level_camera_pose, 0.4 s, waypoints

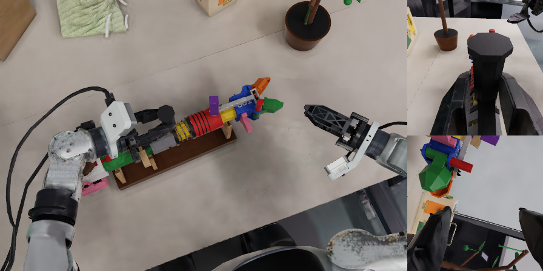R 187 740 273, -86 10 51, -24 -94 -22, 62. L -63 740 255, 90 21 39, 40 -2 -91, 22. Camera 940, 0 96 30, 100 0 0
R547685318414510551476406478062 L484685314590521539540498409022

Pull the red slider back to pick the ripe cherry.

L485688314590521538540498408000
